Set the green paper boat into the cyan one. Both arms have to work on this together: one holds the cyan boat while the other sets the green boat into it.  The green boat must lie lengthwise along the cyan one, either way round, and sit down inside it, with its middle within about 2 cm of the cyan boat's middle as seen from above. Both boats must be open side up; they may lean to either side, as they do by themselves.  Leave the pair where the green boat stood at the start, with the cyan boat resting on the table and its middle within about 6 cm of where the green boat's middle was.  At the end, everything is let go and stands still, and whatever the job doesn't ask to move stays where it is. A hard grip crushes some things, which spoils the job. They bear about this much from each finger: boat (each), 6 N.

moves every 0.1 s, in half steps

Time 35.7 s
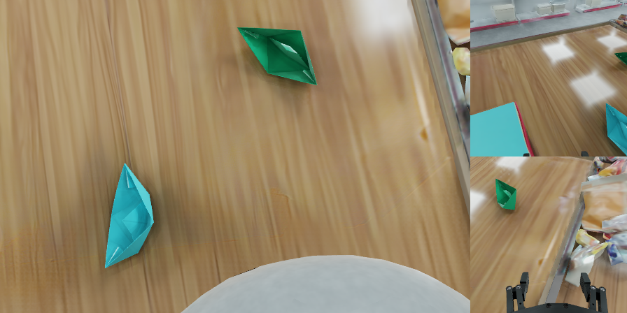C578 R610711297458558570586500551070e600684182 L395710260518559579598499479069e434669147

R485502508502498496500 L508502497500500496500
R470504519505498493500 L517504496501500494500
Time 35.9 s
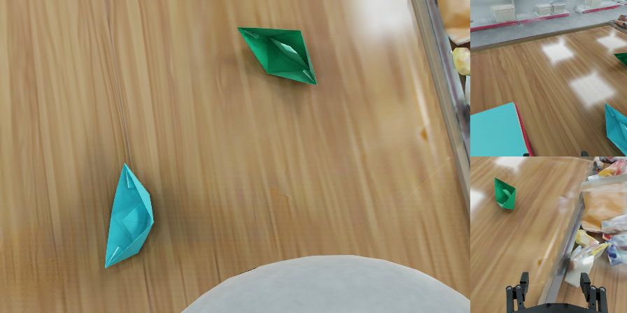C578 R609711298459559570586498551070e600684182 L396710260518558579598498479069e434669147

R442506531507496489500e499492492 L531512492499500488500
R425510541508496485500e499496494 L544518487500500484500
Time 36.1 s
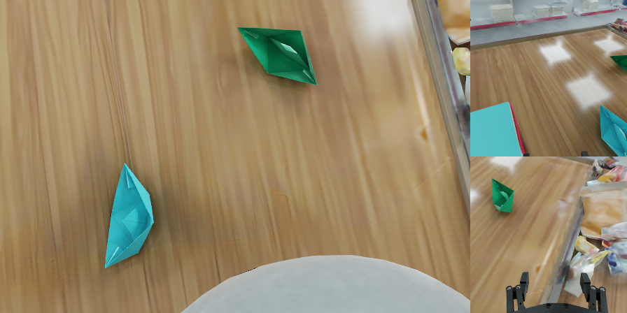C578 R603712302462559572585492551070e599684182 L399711259521557579598493479069e436669146

R406516543506492483500 L549524482500500484500
R400514549508494481500 L551526480500500484500
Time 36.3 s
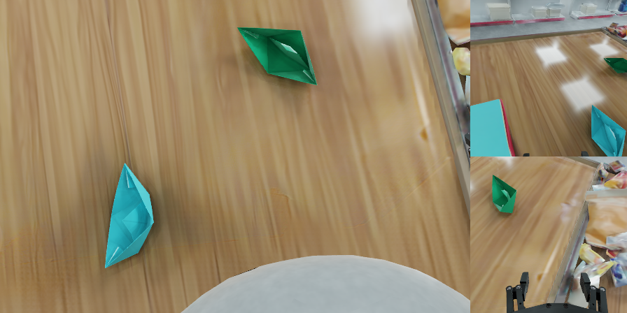C578 R595714306466560572584484553070e599685182 L404713257524556579597488479069e439669145

R397514550508496483500 L551528478500500484500
R395516550504496484500 L551530478500500484500e524486485
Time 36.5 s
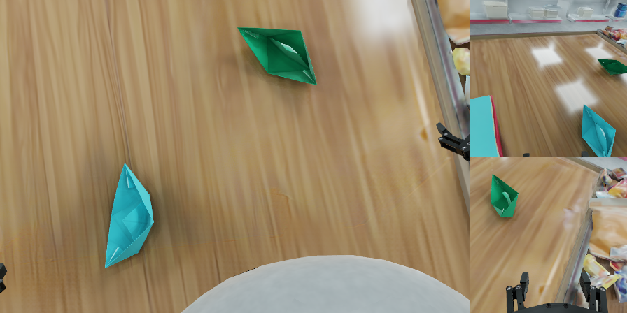C578 R586717311470561573582478553070e598687185 L409716256527554579596483479069e442669144

R397516550502496484460 L549532480500500484471e520484486
R395514552502494484460 L547536477498500484471
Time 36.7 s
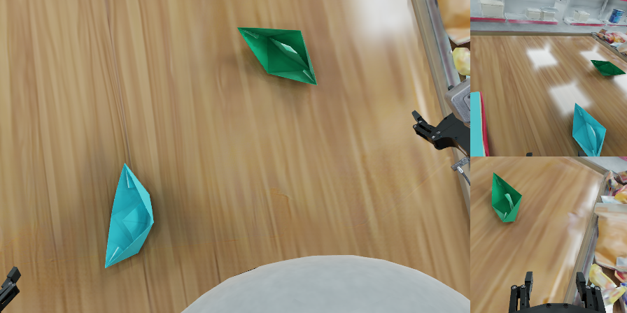C578 R576719316473563573580472553049e599690190 L414719254530553579595478479053e444667143

R395516552498494484462 L547536479500500484480
R397518552496496481482 L547536479500500484500
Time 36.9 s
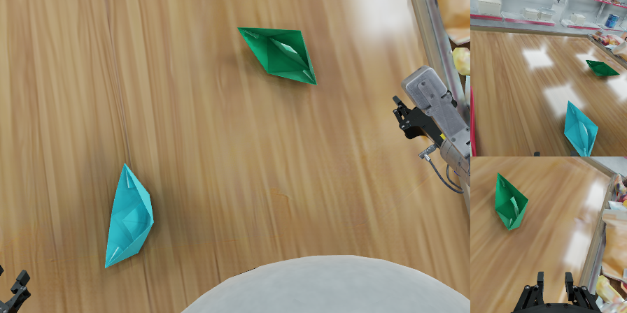C578 R567721321477566572578468554025e599694198 L419722252533551579594472478041e446667142

R401520555494496481492 L547538481500500486500
R399522556492496481500 L545538481500500486500
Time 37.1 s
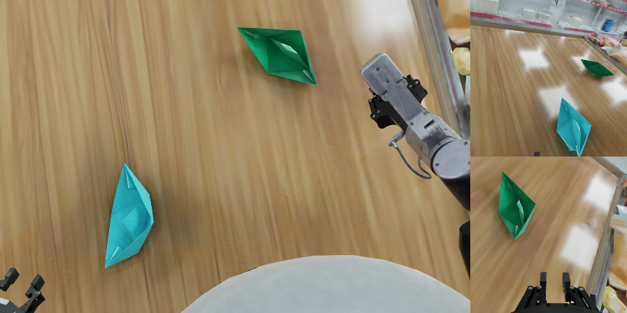C578 R557725326482570569575464556021e598697209 L423726250536549579592468478041e449667142

R402524559488496480500 L544538483500500484500
R402524559484496480500 L544540485498500484500e504496496
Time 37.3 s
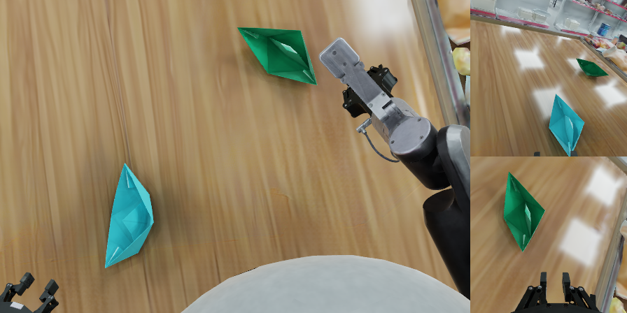C578 R549728331488575565572462558021e594701222 L428730249538547579590463478041e450668142

R410526560481496478500e378530612 L545542491498500484500e500498500
R401530555478496481500 L545542491500500484500
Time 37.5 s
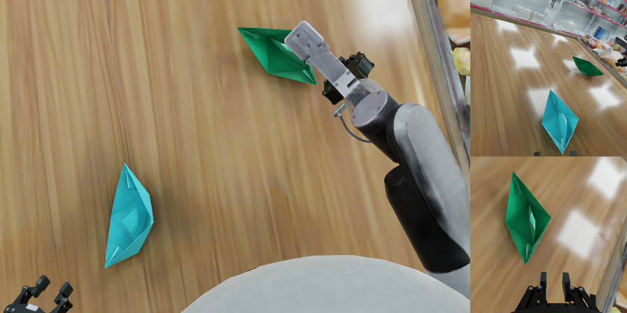C578 R542732336494580560568459562021e583703232 L432734248541545579588458478041e450668142

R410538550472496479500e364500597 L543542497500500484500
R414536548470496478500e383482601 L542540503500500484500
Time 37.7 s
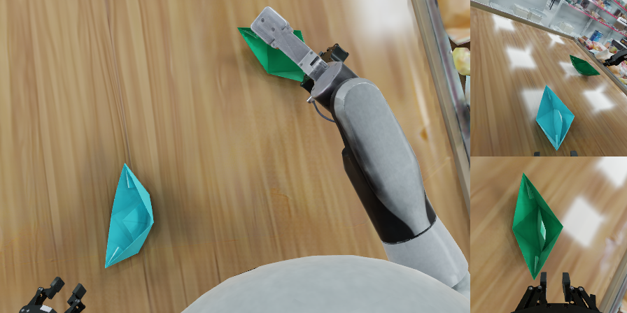C578 R534737340501586551564461566021e571703242 L436738247544543579586453478041e451669143

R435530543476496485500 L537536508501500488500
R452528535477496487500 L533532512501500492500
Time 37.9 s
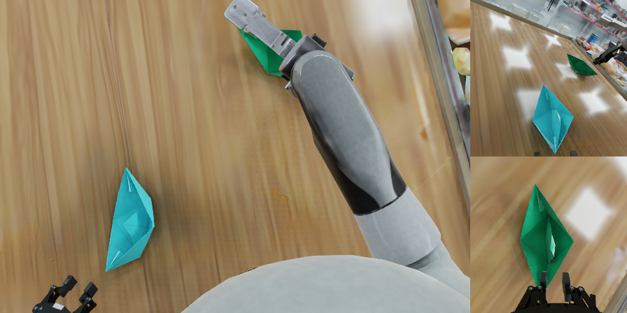C578 R528740344504590543561463571021e564700250 L440742248545541579584450478041e451671144

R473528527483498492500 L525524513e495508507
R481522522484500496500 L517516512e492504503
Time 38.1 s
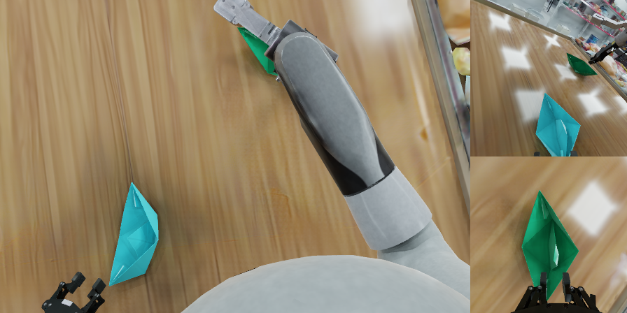C578 R526743347506592538559466573021e562698255 L442744249546541579583449478041e451672145

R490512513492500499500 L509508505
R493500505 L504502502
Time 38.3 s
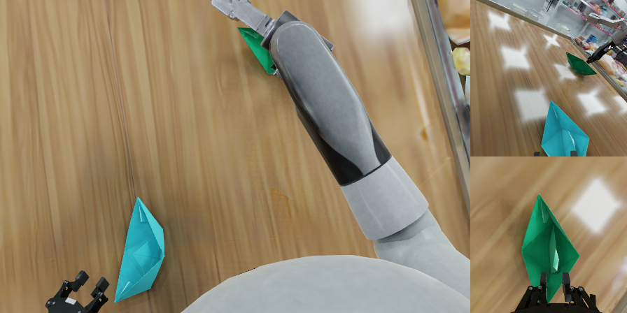C578 R526744348507593536559467574021e561696258 L443744250546541579583449478041e451673145

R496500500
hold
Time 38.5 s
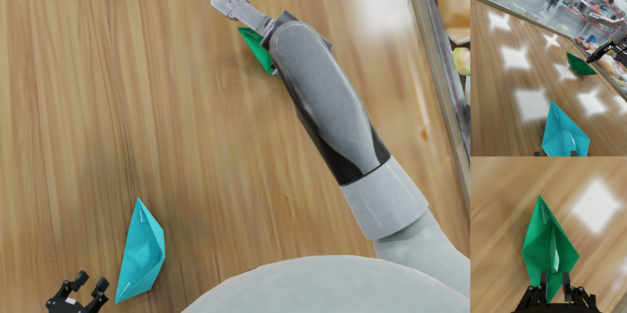C578 R525744348507593536559467574021e561696258 L443744250546541579583449478041e451673145

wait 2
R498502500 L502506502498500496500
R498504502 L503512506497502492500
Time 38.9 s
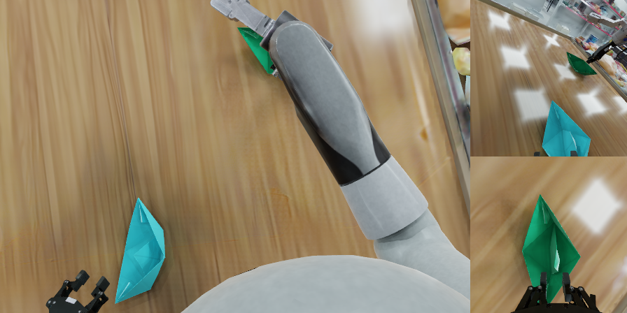C578 R525744348507593536559467574021e561696258 L443745250547540579582447478041e450673146

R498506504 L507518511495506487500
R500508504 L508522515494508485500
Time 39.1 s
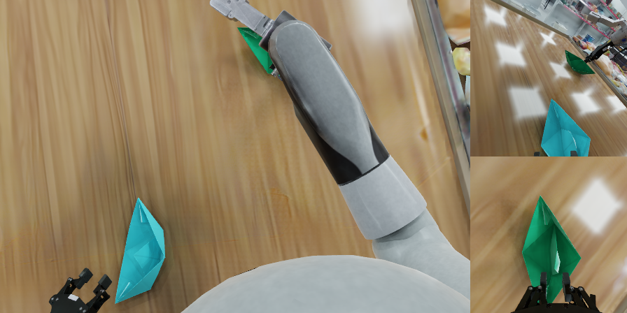C578 R525745348507593536559467574021e560696258 L444747251550540577579443478041e448675147

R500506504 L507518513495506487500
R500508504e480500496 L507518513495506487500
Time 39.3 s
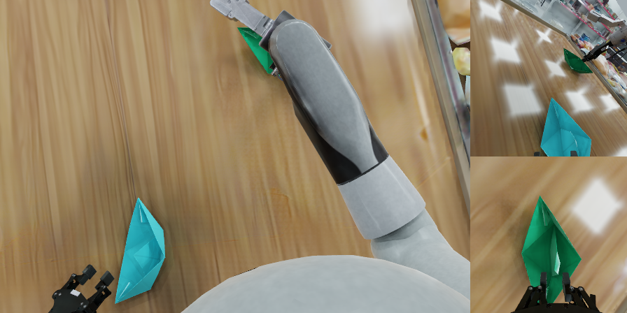C578 R525745349507593536559467574021e559696258 L445749252554539575576439477041e445678150

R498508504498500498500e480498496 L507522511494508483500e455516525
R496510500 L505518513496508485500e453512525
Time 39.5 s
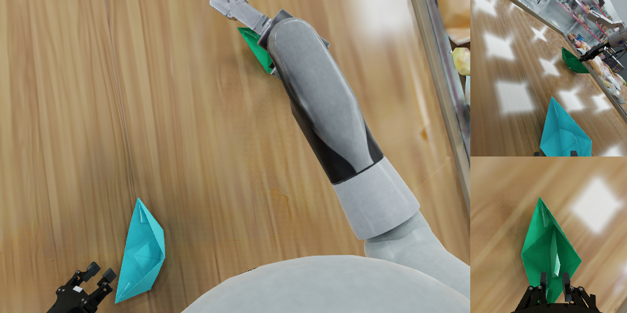C578 R525746349507593535559467574021e557696257 L445751253558537573572434476041e441679152

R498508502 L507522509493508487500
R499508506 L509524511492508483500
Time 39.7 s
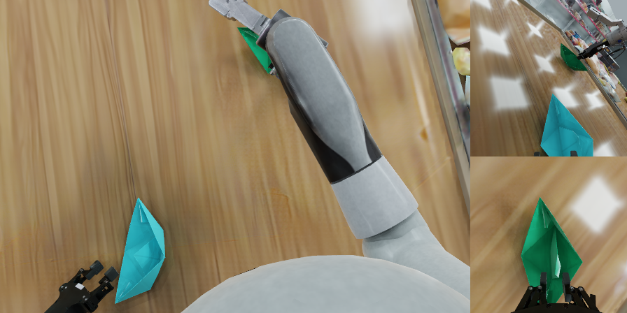C578 R525747349508593535559467574021e557696257 L446754254562535570567430476041e438681155

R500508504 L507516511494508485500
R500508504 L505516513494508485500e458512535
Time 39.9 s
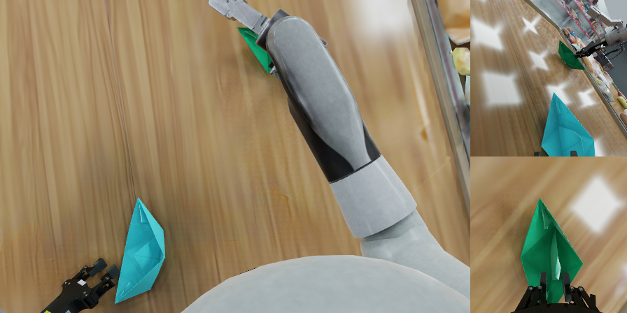C578 R525748350508593535559467574021e556696257 L447755255565533568563426476041e434683159

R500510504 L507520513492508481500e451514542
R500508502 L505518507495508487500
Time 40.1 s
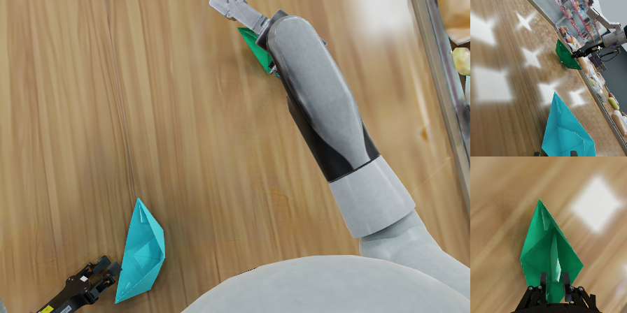C578 R525749350508593535559467574021e556696257 L448757257569530566557422475041e430684162

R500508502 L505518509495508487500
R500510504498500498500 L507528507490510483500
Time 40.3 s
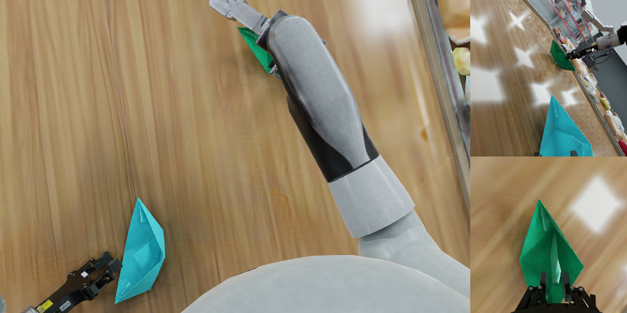C578 R525750350508593535559467574021e555696257 L448756258573525563551418473041e429685166

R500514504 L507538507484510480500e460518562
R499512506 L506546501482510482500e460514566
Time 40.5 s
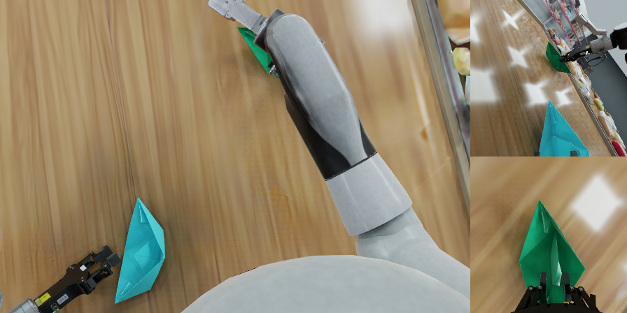C578 R525751351509593535559467574021e555695258 L449755260576520562545415472041e427686168

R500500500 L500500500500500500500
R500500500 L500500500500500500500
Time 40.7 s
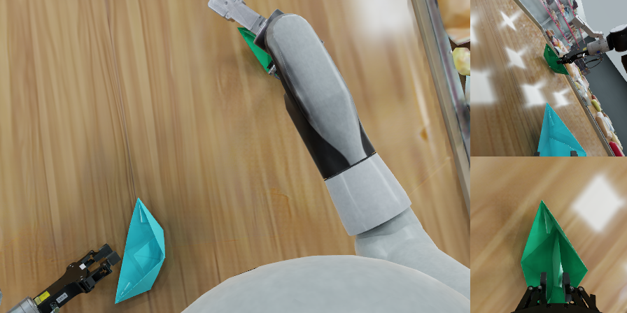C578 R525751350508594534559468574021e554695258 L449754260576521562546416471041e427687169

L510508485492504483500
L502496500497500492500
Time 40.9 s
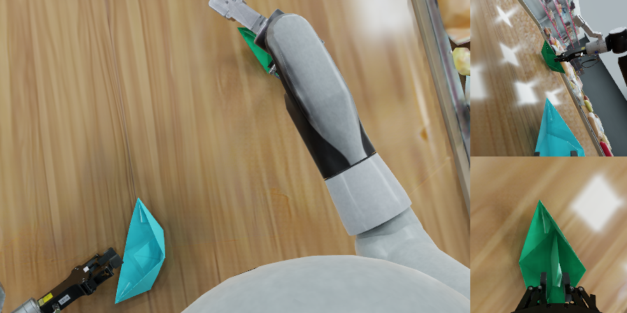C578 R525751351509593535559467574021e554695258 L450755259577518561541413473041e426688171

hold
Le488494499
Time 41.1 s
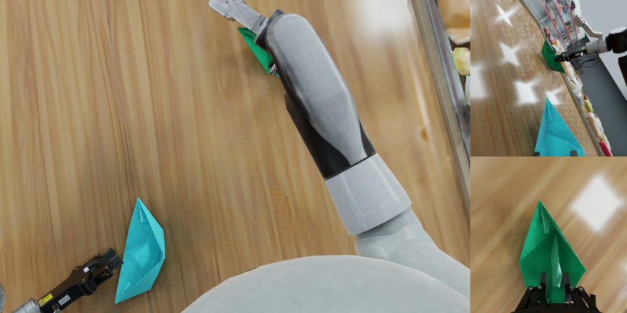C578 R525751351509593535559467574021e554695258 L449755259577518561541413473041e426687171

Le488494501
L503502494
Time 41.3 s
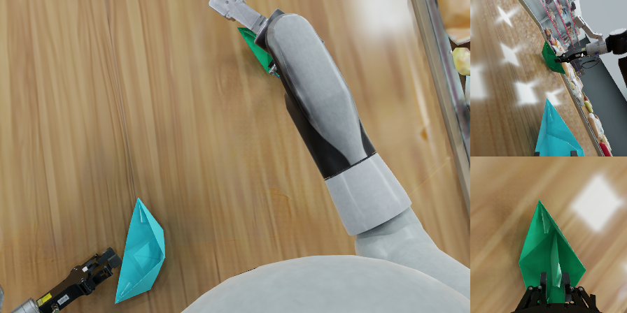C578 R525751351509593535559467574021e554695258 L449755259577518561541413473041e425687171

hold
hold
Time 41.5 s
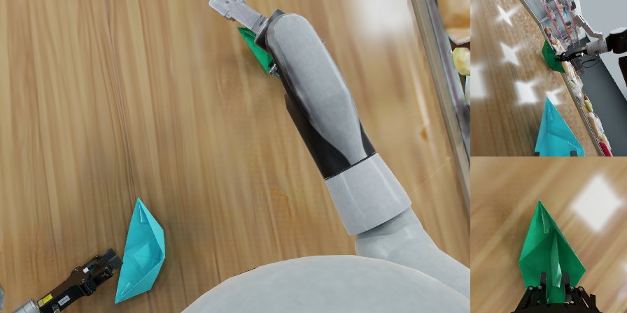C578 R525751351509593535559467574021e554695258 L449755259577518561541413473041e425687170

hold
hold
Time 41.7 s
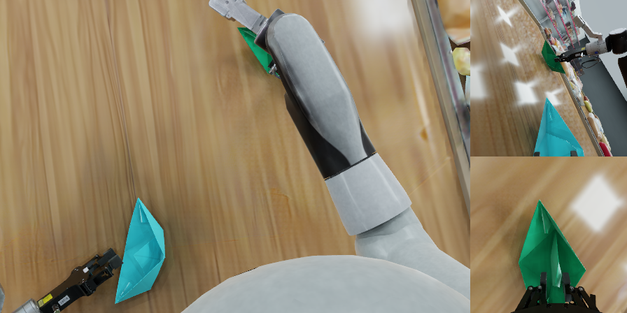C578 R525751351509593535559467574021e554695258 L449755259577518561541413473041e425687170

hold
hold
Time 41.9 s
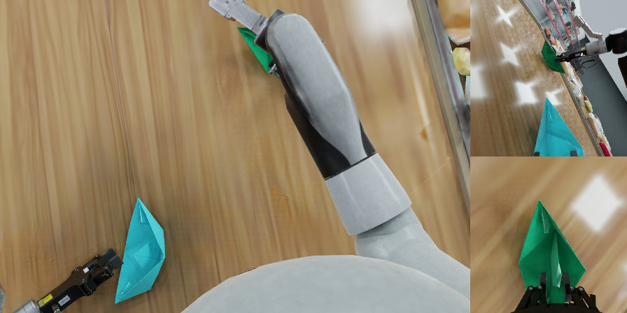C578 R525751351509593535559467574021e554695258 L449755259577518561541413473041e425687170

hold
L496494498502498504500
R500502502 L495488495501498508500
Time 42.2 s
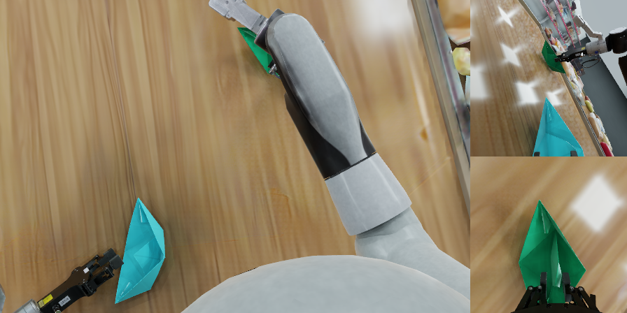C578 R525752351509593535559467574021e554695258 L449754259577519562543414473041e425686169

R500504502 L491482487501496512500
R500504502 L490480483500494514500e483456458
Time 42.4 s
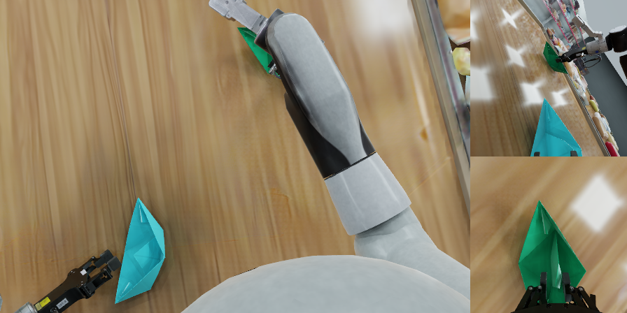C578 R525752351509593535559467574021e554695258 L448752258574522563548416474041e425683166

R500504502 L492484483501494510500e478458465
R502504502 L497488475499498512500
